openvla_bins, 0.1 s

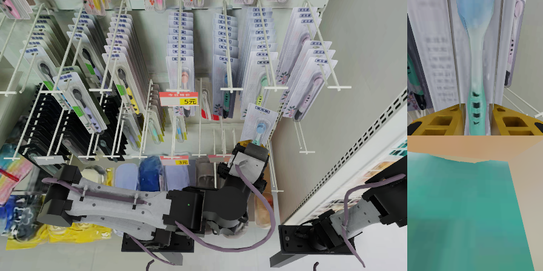R 605 -77 700, 3 -44 90, 100 4 -2, 94. L 111 25 625, 42 -79 44, 91 37 -20, 18. Camera 1371, -2 -49 -87

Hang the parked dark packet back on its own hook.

128 128 128 128 128 128 255 119 127 130 128 130 130 0
